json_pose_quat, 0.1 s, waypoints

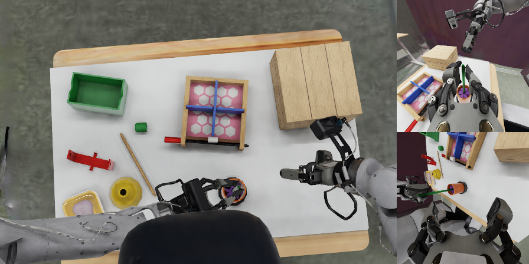R 288 -242 180, 26 64 -72, 22 -77 -60, 117. L 249 -99 212, 33 -94 0, -94 -33 -1, 8. Camera 186 -9 1345, 17 -1 -99, -8 -100 0
{"right": {"position": [0.288, -0.242, 0.180], "rotation": [0.332, -0.927, -0.061, -0.164], "gripper": 0.117}, "left": {"position": [0.249, -0.099, 0.212], "rotation": [0.408, 0.575, -0.411, 0.578], "gripper": 0.008}}

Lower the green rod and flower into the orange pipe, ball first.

{"right": {"rotation": [0.331, -0.927, -0.065, -0.162]}, "left": {"position": [0.250, -0.102, 0.188], "rotation": [0.404, 0.578, -0.407, 0.581], "gripper": 0.000}}
